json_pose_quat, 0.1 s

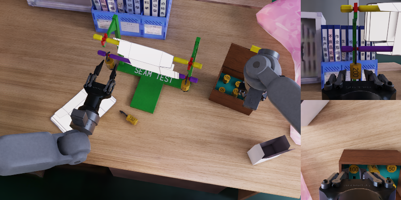R 617 -241 75, 18 -10 -98, 20 98 -6, 23. L 596 247 167, 100 -10 0, -10 -100 0, 44. Camera 92 -6 1163, 38 8 -92, 21 -98 0
{"right": {"position": [0.617, -0.241, 0.075], "rotation": [0.097, 0.096, 0.990, -0.039], "gripper": 0.023}, "left": {"position": [0.596, 0.247, 0.167], "rotation": [0.035, 0.706, -0.034, 0.706], "gripper": 0.044}}

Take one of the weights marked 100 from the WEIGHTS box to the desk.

{"right": {"position": [0.622, -0.239, 0.127], "rotation": [0.103, 0.096, 0.989, -0.038], "gripper": 0.015}, "left": {"rotation": [0.035, 0.706, -0.035, 0.706]}}
